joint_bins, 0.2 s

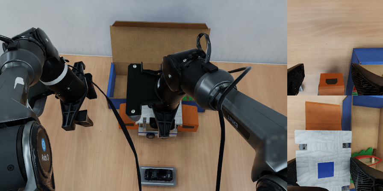R joints 24 92 -61 4 48 -67, 300 15 107, 22 19 -96, 97 2 22, 72. L joints 14 93 -63 -18 68 -70, 290 176 107, 6 -29 -96, 100 6 5, 71. Camera -30 23 655, 56 4 -83, 7 -100 0

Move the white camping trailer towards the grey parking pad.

128 130 131 128 123 127 82 128 128 128 128 128 128 185
